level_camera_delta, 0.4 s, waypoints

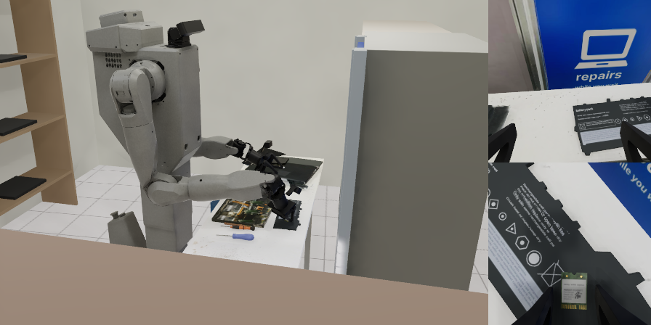R 179 868 1714, 35 87 36, 65 6 -76, 35. L 153 749 1959, 87 37 -33, -35 -2 -94, 89. Camera 887, 0 34 94, 100 0 0

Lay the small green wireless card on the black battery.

R495469498500500500521 L501498501
